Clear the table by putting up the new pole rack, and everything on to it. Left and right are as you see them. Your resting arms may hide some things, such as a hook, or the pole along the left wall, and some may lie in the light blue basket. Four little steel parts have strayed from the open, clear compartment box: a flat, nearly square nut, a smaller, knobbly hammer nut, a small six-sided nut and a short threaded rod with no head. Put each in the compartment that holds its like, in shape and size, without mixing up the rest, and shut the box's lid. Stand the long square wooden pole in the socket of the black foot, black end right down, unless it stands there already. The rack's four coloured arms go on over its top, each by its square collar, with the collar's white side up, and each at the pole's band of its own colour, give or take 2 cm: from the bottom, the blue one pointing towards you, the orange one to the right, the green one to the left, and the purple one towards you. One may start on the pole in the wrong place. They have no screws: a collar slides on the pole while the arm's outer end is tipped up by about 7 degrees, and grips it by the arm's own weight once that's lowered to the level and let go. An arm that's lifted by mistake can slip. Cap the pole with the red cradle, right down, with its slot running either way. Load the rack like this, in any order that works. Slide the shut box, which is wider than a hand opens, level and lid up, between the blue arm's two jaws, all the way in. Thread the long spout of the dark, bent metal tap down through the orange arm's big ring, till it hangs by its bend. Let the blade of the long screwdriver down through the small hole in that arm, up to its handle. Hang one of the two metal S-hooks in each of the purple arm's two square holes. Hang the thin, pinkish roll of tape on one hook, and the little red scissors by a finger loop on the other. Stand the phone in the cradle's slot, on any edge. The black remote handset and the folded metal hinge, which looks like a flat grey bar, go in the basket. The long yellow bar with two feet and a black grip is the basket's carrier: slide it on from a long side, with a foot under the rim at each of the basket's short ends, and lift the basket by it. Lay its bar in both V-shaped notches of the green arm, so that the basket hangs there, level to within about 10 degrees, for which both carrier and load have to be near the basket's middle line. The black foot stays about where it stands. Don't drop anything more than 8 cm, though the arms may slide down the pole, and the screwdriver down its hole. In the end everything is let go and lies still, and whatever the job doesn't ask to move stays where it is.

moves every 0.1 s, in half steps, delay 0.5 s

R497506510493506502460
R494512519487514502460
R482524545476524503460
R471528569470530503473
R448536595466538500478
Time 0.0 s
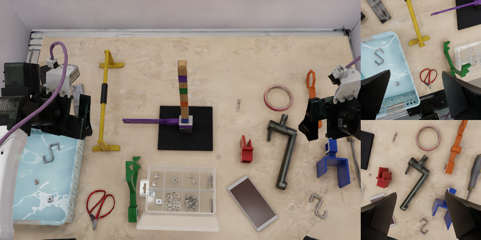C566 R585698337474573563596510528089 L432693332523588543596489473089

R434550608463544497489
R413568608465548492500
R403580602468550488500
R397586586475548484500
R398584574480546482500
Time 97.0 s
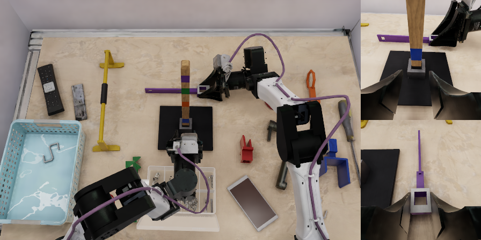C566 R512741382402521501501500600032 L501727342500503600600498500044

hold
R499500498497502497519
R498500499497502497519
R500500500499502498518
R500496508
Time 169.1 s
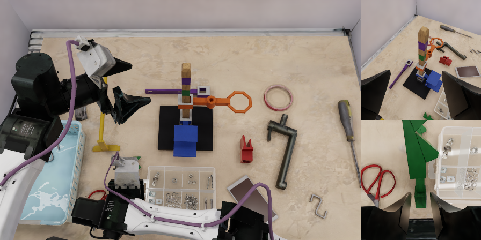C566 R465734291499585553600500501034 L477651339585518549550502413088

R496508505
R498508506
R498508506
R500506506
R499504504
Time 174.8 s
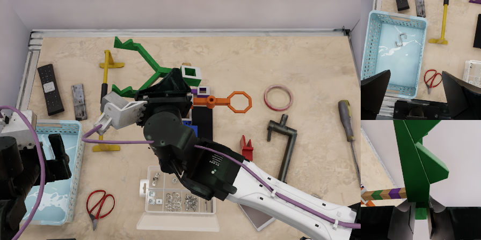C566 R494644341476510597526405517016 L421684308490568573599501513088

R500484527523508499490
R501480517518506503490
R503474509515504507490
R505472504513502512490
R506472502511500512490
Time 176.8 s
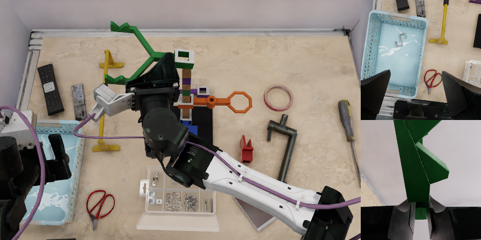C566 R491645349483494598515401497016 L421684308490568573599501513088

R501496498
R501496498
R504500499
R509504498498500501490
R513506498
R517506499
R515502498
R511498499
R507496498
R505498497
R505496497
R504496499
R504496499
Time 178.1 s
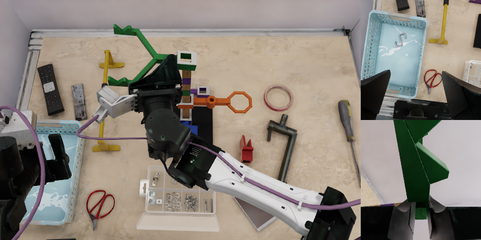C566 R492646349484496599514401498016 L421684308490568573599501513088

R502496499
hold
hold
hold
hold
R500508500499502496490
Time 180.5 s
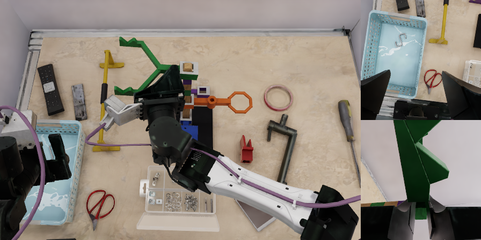C566 R493658349483498599513401500016 L421684308490568573599501513088

R483598514494502492490
R484590512495502490490
R487584509495502490490
R489566507494502492490
R489552507496502493490
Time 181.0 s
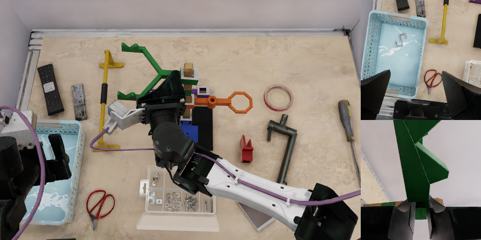C566 R493664350482498598514401500016 L421684308490568573599501513088

R489546507496502493490
R489546507496502493490
R489546507496502493490
R489546507496502493490
R490542505496502493490
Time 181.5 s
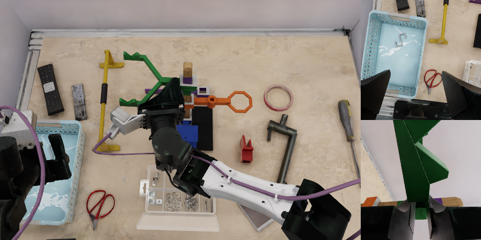C566 R493671350482499598513401501016 L421684308490568573599501513088

R494526505497502495490
R500504500
R502490499
R502488499
R502490499
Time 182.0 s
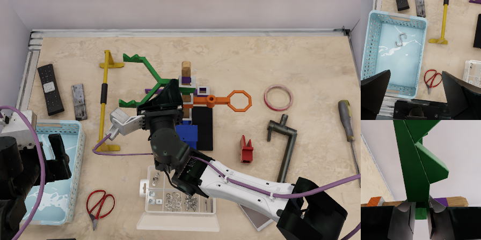C566 R492676351483501598510401503016 L421684308490568573599501513088

R502490499
R501490498
R501490498
R501490498
R500490500
R500490500
R500490500502500499490
R499492498504500495490
R499494498505500491490
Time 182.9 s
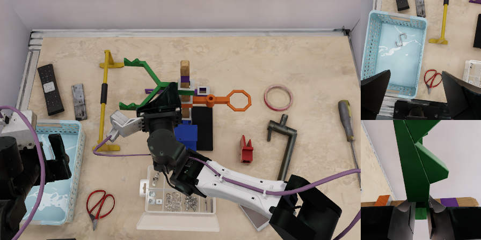C566 R492678351484502599509400503016 L421684308490568573599501513088

R499496498504500487490
R498502499504500487490
R498510499503500484490
R498512499502500488490
R498516499499500489490
R499518502499500489490
R499518502498500491490
R499518502498500491490
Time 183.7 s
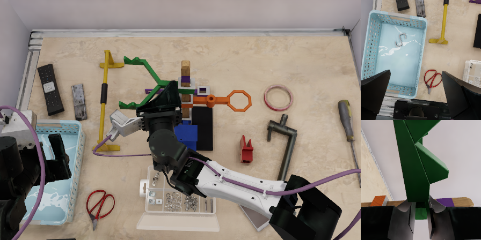C566 R492676351484499599506400500016 L421684308490568573599501513088

R498520499497500491490
R498520501497500491490
R498518501498500493490
R498516501498500493490
R498516501
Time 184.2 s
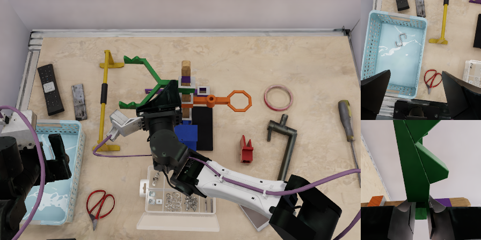C566 R492675351484498599505400499016 L421684308490568573599501513088

R498510501
R498504499
R498504499
R498504499
R500504500
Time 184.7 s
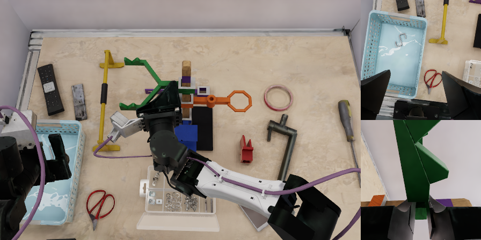C566 R492677351484499599501400500016 L421684308490568573599501513088

R500504500
R500504500
R500504500
R500504500
R500504500
R498504499
R498504499498500499519
R500504500498500499519
R500504500498500499518
hold
R500494500
R500492500
R500492500
R499494489
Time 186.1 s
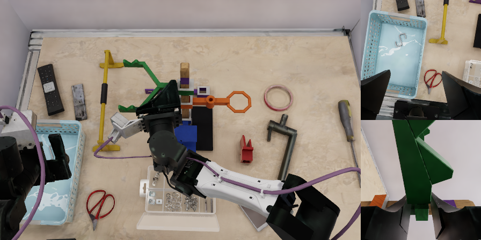C566 R492678351484501599500400501034 L421684308490568573599501513088

R501494477501504502500
R495494453
R492494429
R492490429501502504500
R496486438501500504500
R507476462502502507500
R518466482504504507500
R523464492504506507500
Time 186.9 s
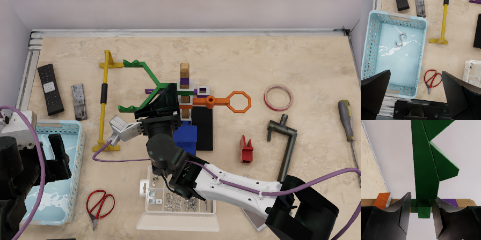C566 R490679347484501599499400501035 L421684308490568573599501513088

R521462494504504507500
R519462493504504507500
R519462493504504507500
R516466494504504507500
R512478495503502505500
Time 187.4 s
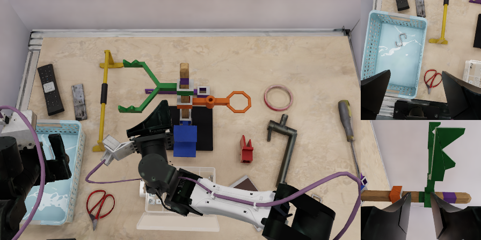C566 R487683340483503598497400502035 L421684308490568573599501513088

R503494497
R498506499
R496508501
R496506501
R496506501
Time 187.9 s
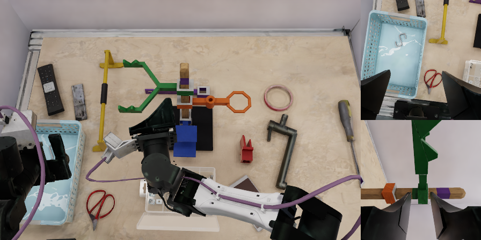C566 R490677339485500599502400501035 L421684308490568573599501513088

R496506501
R496506501
R496504501
R496504501
R496504501
R496504501 L502500513498500499460
R496504501 L503500526496500499460
R496506501 L509504553492502498466
R496506501 L512504577491502495494
R496506501 L526512610491504495500
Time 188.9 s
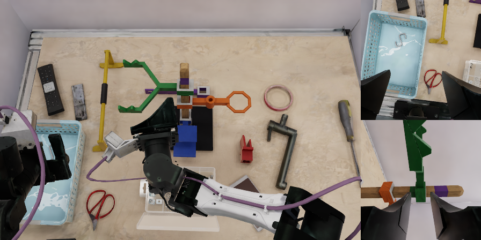C566 R490677339485500599502400500035 L421684308490568573599501513088

R498504501 L534518629491506495500
R498504499 L544530647491508495500
L543534655490506497500
L545538662494504498500
L547542662494504498500
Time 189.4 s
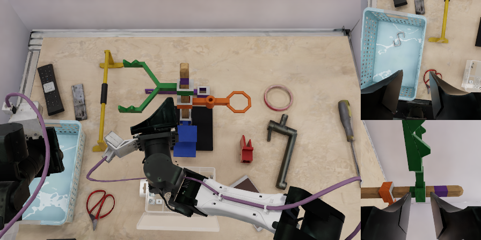C566 R490677339485500599502400500035 L422689316492575566599501511044

L544542651496502499500
L539540643498502499500
L533534619500500500500
L528528600
L522518571502500501500
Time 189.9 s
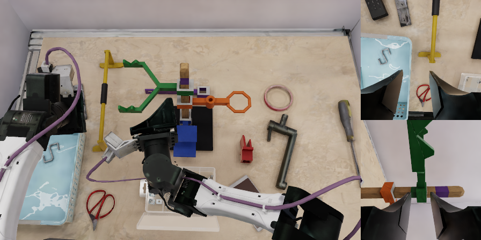C566 R490678339485500599501400501035 L431702343497585553600500504044

L517508553
L511496534
L506490521
L506486514
L504486514
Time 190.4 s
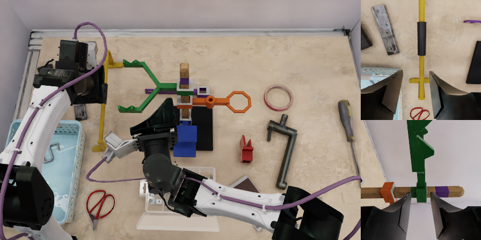C566 R490678339485500599501400501035 L437714364499588548600500502044

L504486514506498500500
L505488512
L502496507
hold
hold
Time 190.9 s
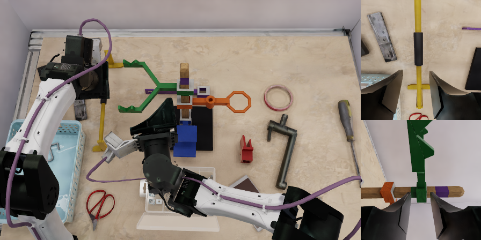C566 R490678339485500599501400501035 L438715367499588548600500502044

hold
hold
hold
hold
L500508506
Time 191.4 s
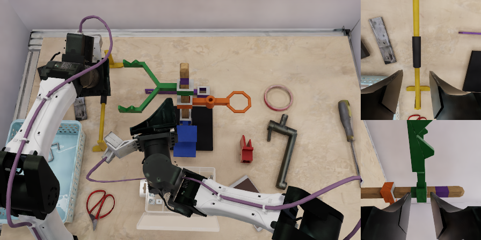C566 R490678339485500599501400501035 L438713368499587550600500503044

L502516515502500501500
L501538525
L501556532
L502566530
L499572523
L497564510496500501500
L496556501
L495538496
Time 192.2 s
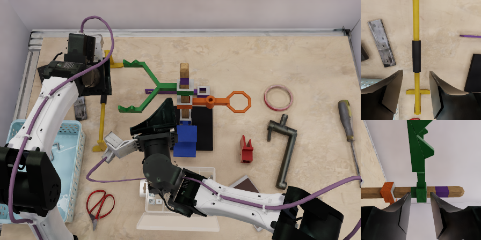C566 R490678339485500599501400501035 L439717371498586551600500503044

L494526492
L495520488
L494520486
L494522484494500500500
L494518486494500500500
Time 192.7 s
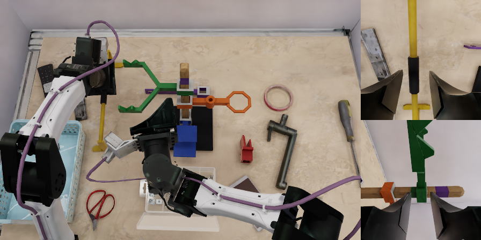C566 R490678339485500599501400501035 L439726376499586551600500503044

L498510491
L501502496
hold
hold
hold
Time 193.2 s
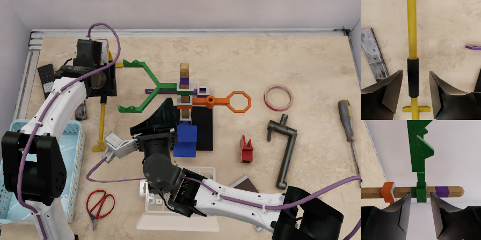C566 R490678339485500599501400501035 L439728375498587550600500503044

L501498498500500500460
L501498498500500500460
L501498498500500500468
L500498500500500500483
L500498500500500500483
L500498500500500500483
hold
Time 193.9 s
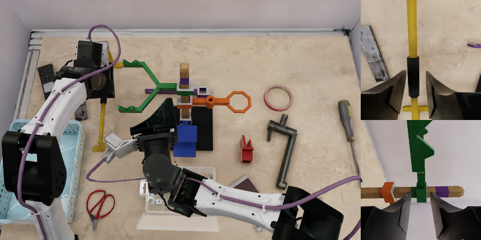C566 R490678339485500599501400501035 L439728374498587550600500503018

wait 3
L499488496498500501490
L498478491496500501490
L511472514494500500490
L521464535494498500490
L536466575
L547480595
L548500590500500500490
L543516573502500501490
L523524536
L509522519
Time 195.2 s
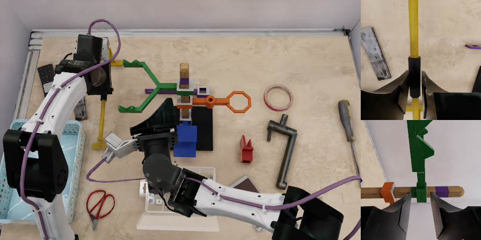C566 R490678339485500599501400501035 L440724380498587548600500503018

L500506508
L499500510
L500498508
L500498508
L500500508
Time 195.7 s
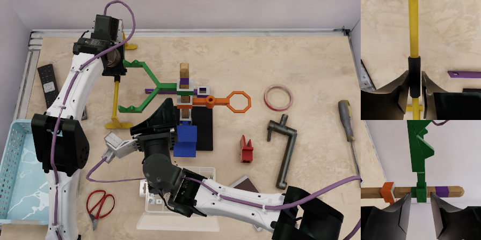C566 R490678339485500599501400501035 L448728393500587548600500501018

L500498508
L500500508
L502498509
L502500509
L502500509
L502500507
L502498507
L502498507
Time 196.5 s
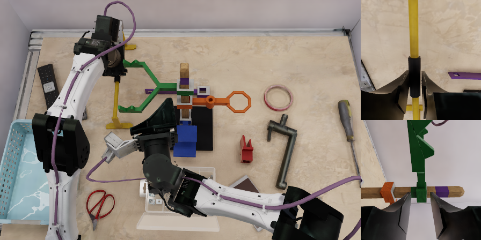C566 R490678339485500599501400501035 L448728393499587549600500502018

L503498505
hold
hold
hold
hold
L500500500498500499525
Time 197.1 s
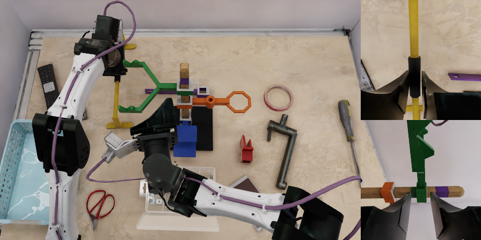C566 R490678339485500599501400501035 L448728394498587549600500503018

L498500499498500499525
L499500498498500499523
L498498491
L498498491
L498498491
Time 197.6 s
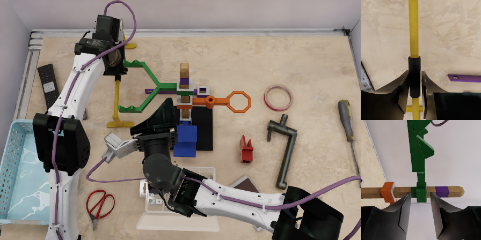C566 R490678339485500599501400501035 L448728394498586550600500503018

L498498491
L499490483
L499482477496500501500
L498462466
L499438456
L500428458
L502420465
L502434478506500500500
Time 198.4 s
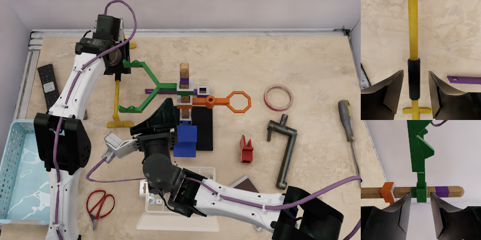C566 R490678339485500599501400501035 L448729395498587550600500503042

L501456482
L500470487
L498476487
L498476487
L498476487
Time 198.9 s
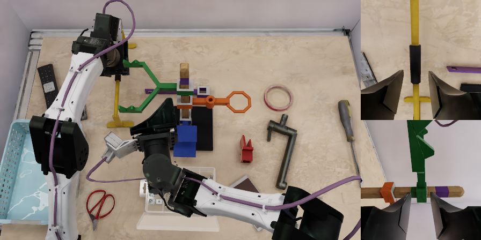C566 R490678339485500599501400501035 L448723390498587548600500503042

L498474491
L499478496
L500488500
L500500500
L500508500
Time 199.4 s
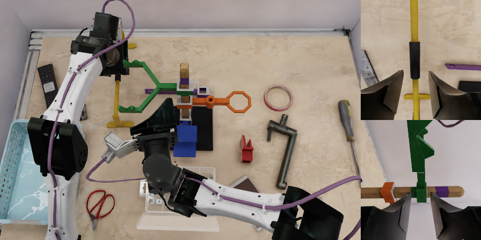C566 R490678339485500599501400501035 L448722389498588548600501503042

L500508500
L500508500
L500508500
L500508500
L500508500
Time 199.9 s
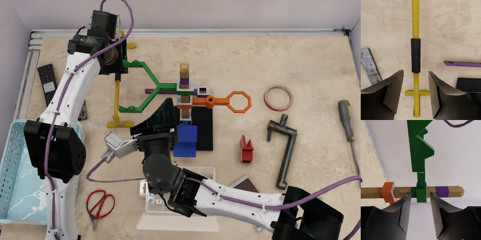C566 R490678339485500599501400501035 L448718389498587550600501503042

L500506500
L500506500
L500506500
R511500493495502503500 L489506497496500499516
R521502485490504505500 L480506492494498500516
R545494468484508512500 L455504482490494499512
R571480450480510519500 L437502475488492498500
R613458429479518529500 L400504466486486498500
R642442417479522535500 L375506456484482497500
R667450410480526538500 L371508451487480496500
R680468408481528536500 L379510451491482495500
R689494413483530530500 L406516453493488494500
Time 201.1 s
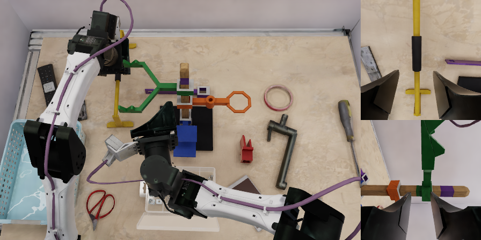C566 R491681336485507599502400507035 L446719387497588547600501504058

R691512419483530528500 L427520464497492495500
R693532433479532529500 L452514477501496496500
R694544443476534532500 L469506486503500497500
R691558463467540540500 L483490501507502496500
R687570477461544547500 L491480510509504497500
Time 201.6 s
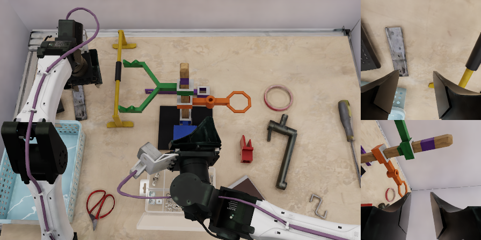C566 R517668319491514599529406516035 L421727376490594533598503521058

R652570495460540544500 L494474513511504497500
R606564501461530539500 L497474511511504497500
R563560498464520537500 L495474511509504497500
R543558496465514540500 L495476509509504497500
R543556490462522556500 L495480509507502498500
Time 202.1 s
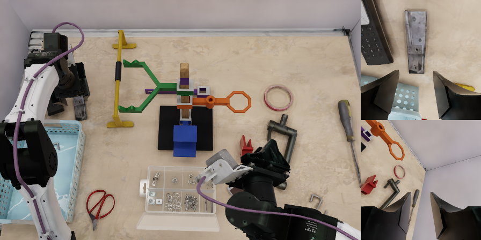C566 R551671311504526596558421519035 L415732371490595528597503525058

R549550483462530572500 L496484507506502500500
R549534477469538583500 L499492504
R540516472478538587500 L501498502
R521500471489532578500
R512492474496528568500
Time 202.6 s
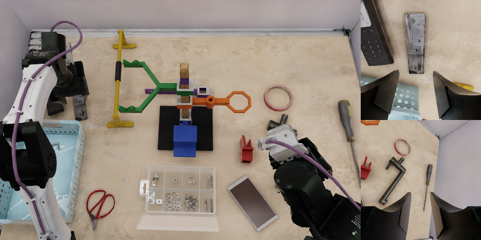C566 R569681312515547587580443518035 L414730372491595531597502524058

R502486480500518548500
R501484484502514534500
R497484489504508520500
R496484493505504512500
R495484494505500506500
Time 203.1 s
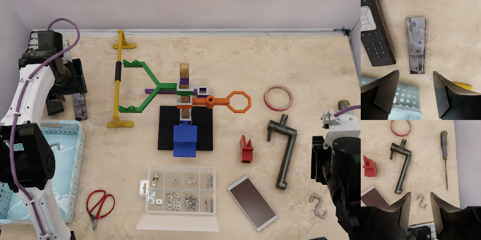C566 R584686309516566573599485492035 L414729373491594533597501523058

R498484493
R500484494
R502484494
R502486494
R503490497
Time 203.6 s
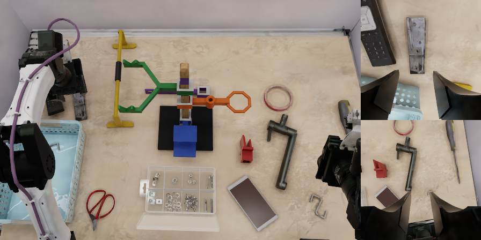C566 R583686308511568573599499486035 L414729373491594533597501523058

hold
hold
hold
hold
hold
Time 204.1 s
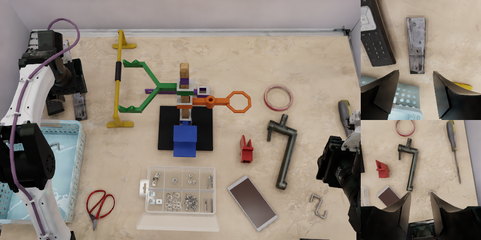C566 R583684307511566574599499486035 L414729373491594533597501523058

L500510508
L498520514502500499500
L496544522
L496568528502502501500
L494584525
L494598521
L494592513492500500500
L495578509492500500500
L494554507
